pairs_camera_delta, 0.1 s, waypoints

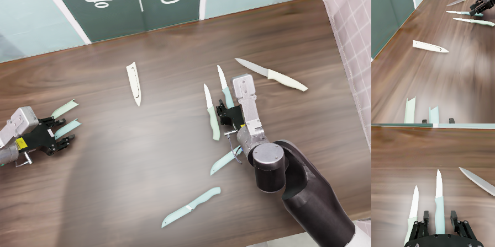R 113 -51 944, -19 -55 81, 96 -27 4, 39. L -300 18 934, 59 -26 76, 54 83 -14, 39. Camera 951, 0 -16 -99

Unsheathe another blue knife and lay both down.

R: position x=+10 y=+1 z=-25 rotation rx=+0.5 ry=-1.9 rz=-11.3 grip=+1 | L: position x=+30 y=+5 z=-31 rotation rx=+0.4 ry=+0.0 rz=+0.4 grip=+1
